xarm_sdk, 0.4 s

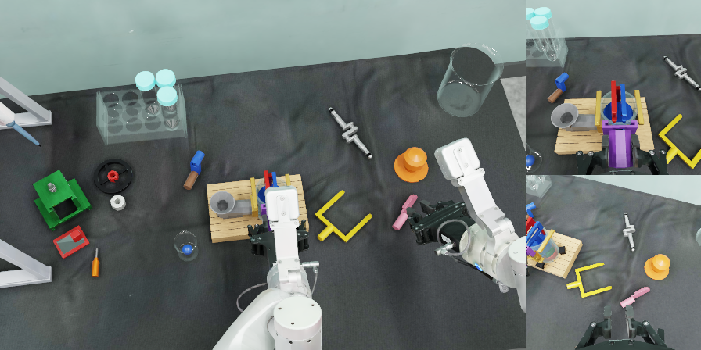R 444 -209 173, 66 26 -71, 37 -93 0, 17. L 474 6 110, 83 1 -55, 1 -100 0, 27. Camera 86 69 1083, 44 -5 -90, -11 -99 0
right.set_servo_cartesian([444.3, -209.1, 172.6, 179.8, -45.1, 22.0])
right.set_gripper_position(211)
left.set_servo_cartesian([474.1, 6.3, 109.5, -179.7, -56.5, 0.0])
left.set_gripper_position(322)

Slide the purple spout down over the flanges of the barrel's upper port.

right.set_servo_cartesian([444.4, -209.2, 172.6, 179.8, -45.1, 22.0])
left.set_servo_cartesian([476.6, 5.4, 104.5, -179.8, -56.7, 0.2])
left.set_gripper_position(0)
